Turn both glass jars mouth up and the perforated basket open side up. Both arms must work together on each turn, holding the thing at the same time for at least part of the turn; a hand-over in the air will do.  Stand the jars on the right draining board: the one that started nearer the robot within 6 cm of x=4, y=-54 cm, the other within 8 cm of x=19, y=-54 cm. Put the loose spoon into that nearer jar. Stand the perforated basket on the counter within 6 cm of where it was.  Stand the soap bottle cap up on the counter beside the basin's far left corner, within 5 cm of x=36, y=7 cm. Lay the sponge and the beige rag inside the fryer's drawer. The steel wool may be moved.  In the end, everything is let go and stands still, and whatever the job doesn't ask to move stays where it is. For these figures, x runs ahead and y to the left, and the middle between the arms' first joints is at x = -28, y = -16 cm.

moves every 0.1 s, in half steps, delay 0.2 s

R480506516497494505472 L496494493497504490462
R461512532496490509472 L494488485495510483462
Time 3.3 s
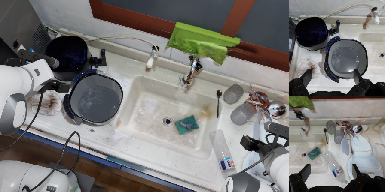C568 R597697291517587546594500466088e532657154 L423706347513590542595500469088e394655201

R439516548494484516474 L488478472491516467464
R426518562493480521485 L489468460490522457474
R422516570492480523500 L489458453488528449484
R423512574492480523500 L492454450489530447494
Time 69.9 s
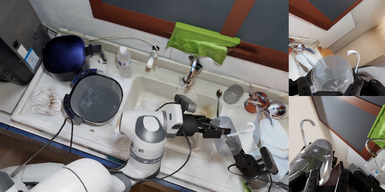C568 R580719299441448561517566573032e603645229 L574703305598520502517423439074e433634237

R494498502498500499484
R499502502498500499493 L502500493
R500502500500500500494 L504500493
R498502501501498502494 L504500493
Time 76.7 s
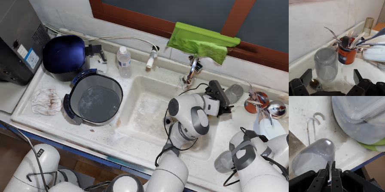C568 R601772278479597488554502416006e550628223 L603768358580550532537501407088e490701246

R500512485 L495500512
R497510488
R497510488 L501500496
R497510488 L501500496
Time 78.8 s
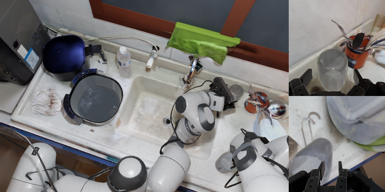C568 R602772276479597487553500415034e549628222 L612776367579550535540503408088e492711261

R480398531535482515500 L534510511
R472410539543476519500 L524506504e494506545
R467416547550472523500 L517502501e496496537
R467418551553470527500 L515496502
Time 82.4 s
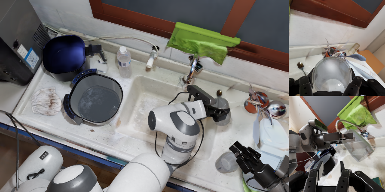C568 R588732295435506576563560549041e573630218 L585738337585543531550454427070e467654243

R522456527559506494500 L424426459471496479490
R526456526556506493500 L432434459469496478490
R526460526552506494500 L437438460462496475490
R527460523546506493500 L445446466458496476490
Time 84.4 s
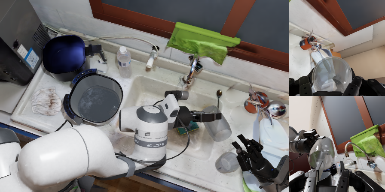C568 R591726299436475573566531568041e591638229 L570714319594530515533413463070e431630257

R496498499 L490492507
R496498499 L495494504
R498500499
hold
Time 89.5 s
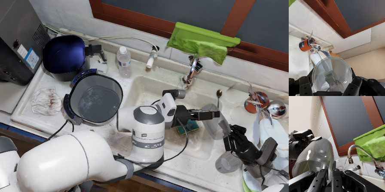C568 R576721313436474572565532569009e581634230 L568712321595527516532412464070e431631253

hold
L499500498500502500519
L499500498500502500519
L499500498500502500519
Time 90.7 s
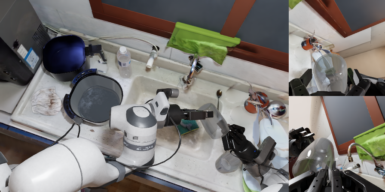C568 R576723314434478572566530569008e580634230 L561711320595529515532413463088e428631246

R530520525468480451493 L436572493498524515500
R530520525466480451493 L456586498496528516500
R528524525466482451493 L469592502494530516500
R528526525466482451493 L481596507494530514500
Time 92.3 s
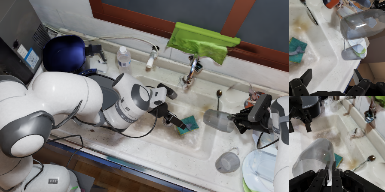C568 R592743326446577534561508579008e564629225 L544760322570564469536431438088e427638296

R549536513472494452493 L518602512516522535500
R551540513472494452493 L520598513521522538500
R551544513472494452493 L521592517525520539500
R551546513471494450493 L524582518530518539500
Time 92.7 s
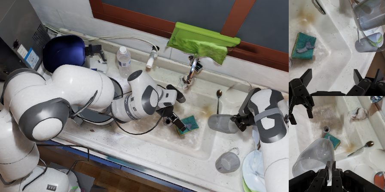C568 R597749326466592519558505581008e563629227 L545774324554577466537442428088e435645305

R552546515474494451493 L524576520532514539500
R550546515474494451493 L522568521534514538500
R550546517474494451493 L523566523534512538500
R550548517476494453493 L522566525536512538500
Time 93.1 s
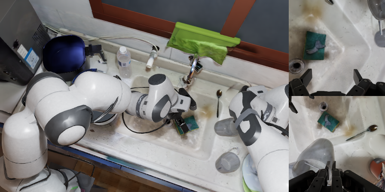C568 R603755324490599503555503584008e564630230 L549786327535590475538462416088e448651303

R549552519476494453493 L520566528536512540500
R539558520484498465493 L518564528529510538500
R529558523492500477493 L514560529524508533500
R523552523497502488493 L511552532518504526500
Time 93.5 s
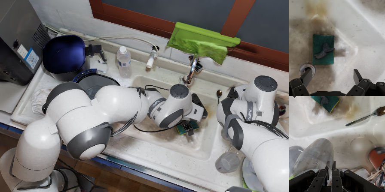C568 R608762323514598489551502586008e566632236 L554795330518598491535486407088e460656297

R524538520500502492493 L502540531512502521500
R522528519502502493493 L498532530507500517500
R520520519503502495493 L495524526504498513500
R517516518 L494520524501496510500
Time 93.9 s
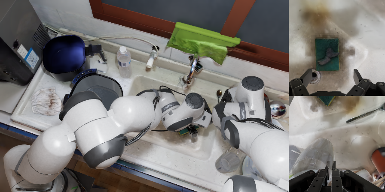C568 R609770323519597486551503586008e569634242 L558802332508600501532498405088e469662293

R517516518 L493518521501496510500
R517516518 L494518516501496510500
R517516518 L494518514501498510500
R516516518 L494518514500498508500
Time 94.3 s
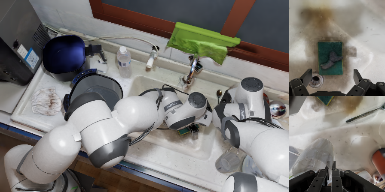C568 R609772324519597486551502586008e570635243 L559804335507600502532500405088e471666294

R516512518 L491514511500498508500
R516510518 L486510508500498508500
R515506517 L485506506500498508500
R515504517503500495493 L483504505500498508500
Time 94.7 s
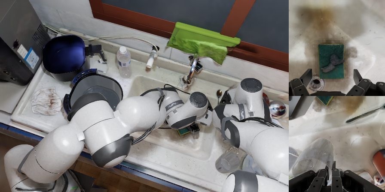C568 R609773324519597486551503586008e570636244 L561806337507600502532500405088e472668294

R515504517503500495493 L482502503500498508500
R515504517 L480502503498498509500
R514504515 L484502502500498508500
R509504510 L490500501500498506500
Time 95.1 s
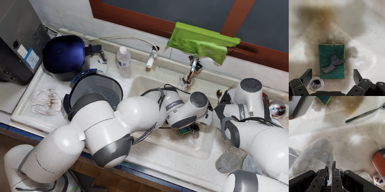C568 R610773324520597486551502586008e570636244 L560807337506600502532500405088e472669294

R506504507 L496500499
R501502502
hold
hold
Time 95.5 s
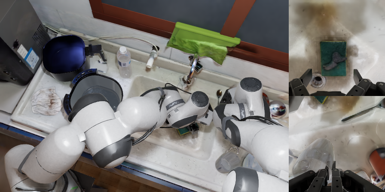C568 R611774326521597487551500586008e571637246 L559807337503600502532501405088e473669294

hold
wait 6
R499496498500500500525 L501522504
R499496498500500500525 L504544507
R499496498500500500523 L506568507
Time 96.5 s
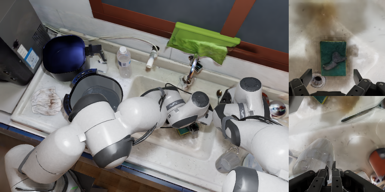C568 R611774326521597487551501586008e571637246 L559807337502600502533501405088e473669294

R499498496500500500513 L508582508
R499472496 L513586509
R498446494 L515582508
R495422495498512501500 L517568510502500493500
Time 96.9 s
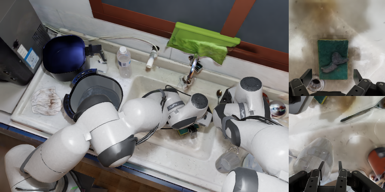C568 R611773327522597488551500586032e571636245 L558815337500600501533501406088e475674295

R488406495499524504500 L519554507502500493500
R481428499500538506500 L519532507502500493500
R474454503502548508500 L517514508502500493500
R472484504503552510500 L516504506502500493500
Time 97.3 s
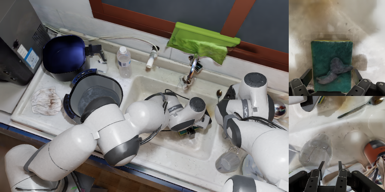C568 R613763327523597487556498583032e568634241 L558825337500600501533501406088e478682297

R471502506503556512500 L514498504503500495500
R473508508501556512500 L511498503
R474508511501556512500 L509500502
R475510515503556512500 L506502500501500496460
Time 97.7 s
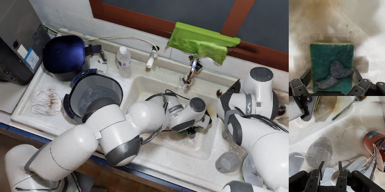C568 R610758327518597486575496566032e567633239 L559826338501600501533501406088e479683297

R476514517503558510500 L504504501499500496460
R476516519505558509500 L500504500499500498460
R475518522507556509500 L498502499499500498460
R472520527508556506500 L491476498499500498460
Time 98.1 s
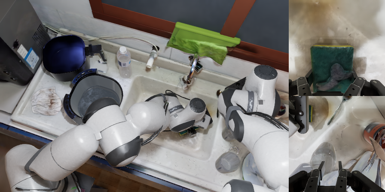C568 R608758329512598486590495543032e567633239 L560826338502600502533501406073e479683297

R471524531511554503500 L485448498500502500460
R470530540516550500500 L462428498500502500460
R469536544518544497500 L439412496
R472538535516536498500 L429416493
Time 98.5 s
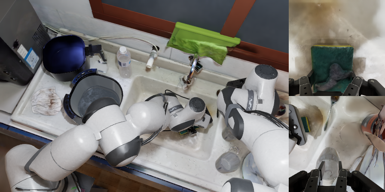C568 R606759332509599488598493518032e567634240 L560825339503600503534501406070e478682296

R474546532514530498500 L416416490
R476552534513526496500 L407416489
R483548528510518497500 L417428486498502501490
R485552527507514496500 L413426487
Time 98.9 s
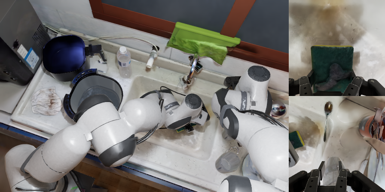C568 R602762338510599495599490499032e567634242 L554816340503600504534502406070e474673295

R487554529506510498500 L411422486500500500490e431408490
R491550526506508498500 L421430485
R489554528504506499500 L417424486
R492556529504504499500 L415418486499502502490
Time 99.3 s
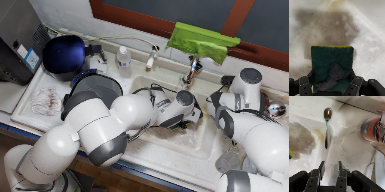C568 R600767342512599499599488491032e568636246 L544809341504600504535502406071e468663294

R492552529 L423424484
R493554533502500501500 L419418485499502502490
R494554537 L415416486499500504490
R496552537 L417420486
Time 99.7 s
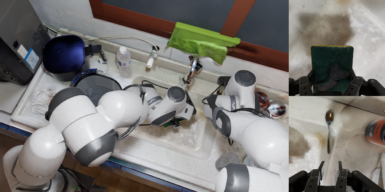C568 R598773345512599501599488489032e569638250 L535800342504600504537503407071e461654293

R496552538502500501500 L411416487500500506490
R494552539 L407414489498498509490
R495550535 L408416490498498509490
R497540528 L406414491498498509490
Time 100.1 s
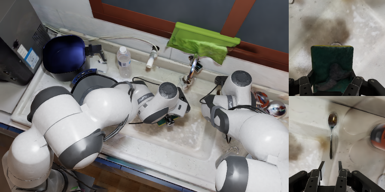C568 R596778349512599503599489490032e570641254 L527792343504600505539503408071e454647290

R502530520 L404412492499498511490
R504522515 L406414491499498511490
R506516513 L407412493499496511490
R503516512 L405412493499496511490
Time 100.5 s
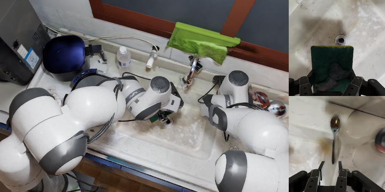C568 R595782351511599503599489490032e571643257 L518782344502600504542503409071e445640286

R503516510 L409416492499496511490
R502516508 L405416493498494509490
R502512506 L403416494498494509490
R501508504 L409426494498494509490
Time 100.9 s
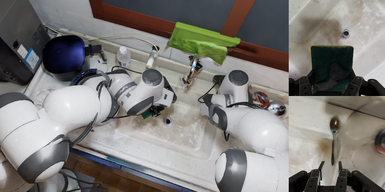C568 R596782352511599503599489490032e571644258 L508771345500600504546504411071e436635281

L405428495500494508490
L401430496500494508490
R499496498 L415444495500496508490
R499496498 L412444496500494508490
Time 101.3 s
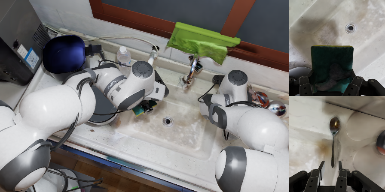C568 R596784353511599503599489489032e571645260 L499762347498600503550504413070e427631276

R499496498 L406446497500494508490
R499496496 L394448501500492508490
R499496496 L387448505500490506490
R499496496 L381456506499488504490
